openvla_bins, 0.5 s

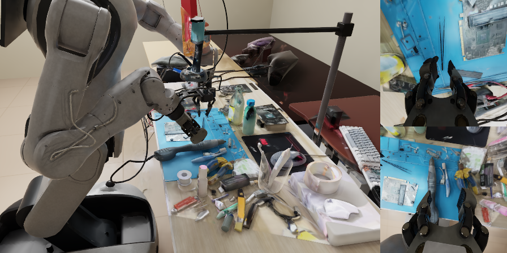R 27 23 948, 59 57 57, 33 48 -81, 66. L 55 -52 1219, -3 100 8, -100 -3 6, 21. Camera 618, 0 -86 -51

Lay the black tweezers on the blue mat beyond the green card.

128 128 128 128 128 128 139 122 96 139 78 114 121 45
